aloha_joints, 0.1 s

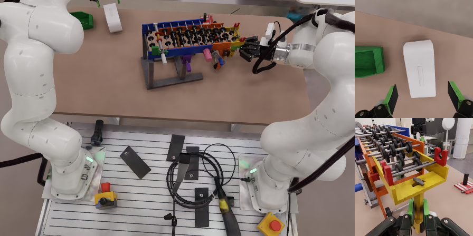R joints -25 9 17 -141 91 105 -146, 504 -243 94, 29 94 -18, 95 -30 -6, 14. L joints -18 26 16 -88 -8 115 -21, 684 337 115, 0 0 -100, 34 -94 0, 84. Camera -258 -27 1010, 40 1 -92, 6 -100 1
[-0.312, 0.446, 0.275, -1.542, -0.138, 2.010, -0.361, 1.00, -0.435, 0.152, 0.292, -2.459, 1.585, 1.835, -2.551, 0.17]

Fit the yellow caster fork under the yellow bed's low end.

[-0.312, 0.446, 0.275, -1.542, -0.138, 2.010, -0.361, 1.00, -0.412, 0.051, 0.318, -2.578, 1.791, 1.920, -2.583, 0.01]
